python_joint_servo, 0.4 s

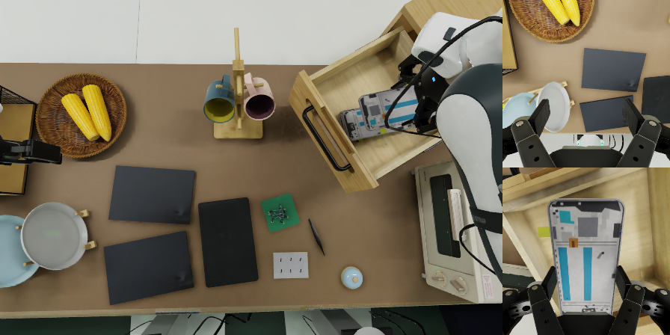R joints -2 27 12 -55 -5 84 -93, 678 -304 345, 5 0 -100, 98 21 5, 76. L joints -10 3 9 -85 0 90 2, 571 412 355, 3 0 -100, 0 -100 0, 88. Camera 468 28 873, 16 -4 -99, -2 -100 3
right.servo_j([-0.031, 0.477, 0.207, -0.955, -0.090, 1.470, -1.619])
right.gripper.move(0.076)
left.servo_j([-0.167, 0.054, 0.154, -1.488, -0.006, 1.562, 0.039])
left.gripper.move(0.088)

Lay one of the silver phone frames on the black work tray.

right.servo_j([0.098, 0.304, 0.228, -1.165, -0.058, 1.451, -1.164])
right.gripper.move(0.060)
